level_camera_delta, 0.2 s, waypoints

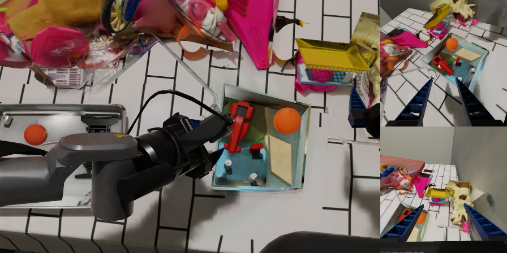R 344 770 281, -2 59 80, 100 -1 3, 101. L 42 887 227, 58 71 41, 50 9 -86, 55. Camera 1005, 0 96 27, 100 0 0

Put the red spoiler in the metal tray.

L514502499497505503493
